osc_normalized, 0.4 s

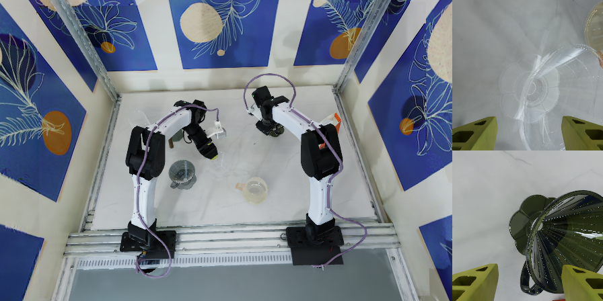R 454 -183 105, 40 -16 -90, 64 -65 40, 46. L 325 64 88, -29 -47 -83, -83 -32 47, 47. Camera -187 -2 971, 51 1 -86, -2 -100 -3

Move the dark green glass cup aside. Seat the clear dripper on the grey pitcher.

[0.050, -0.021, -0.112, 0.005, -0.001, -0.005, 0.00, -0.036, -0.056, -0.169, 0.008, 0.023, 0.002, -0.01]
